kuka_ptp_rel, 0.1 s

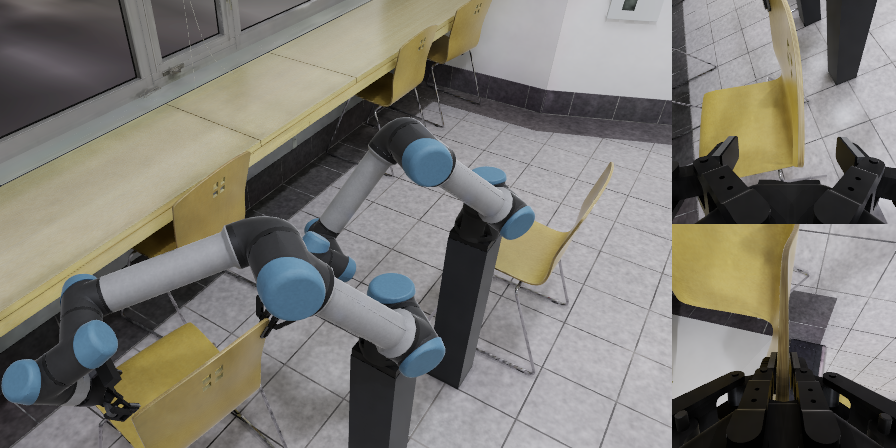R joints -126 -40 94 -184 -76 144, 305 451 25, 18 65 -74, -97 0 -24, 11. L joints -126 -46 58 -71 -112 172, 354 845 164, 2 -60 -80, -92 30 -25, 85. Camera -466 1230 1249, 44 -65 -62, -83 -56 0

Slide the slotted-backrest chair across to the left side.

R: PTP_REL {A1 -0.66, A2 -0.30, A3 0.56, A4 0.06, A5 0.80, A6 -0.92}
R: GRIP(0.0)
L: PTP_REL {A1 0.03, A2 1.30, A3 -1.28, A4 1.25, A5 -0.31, A6 0.24}
L: GRIP(85.0)
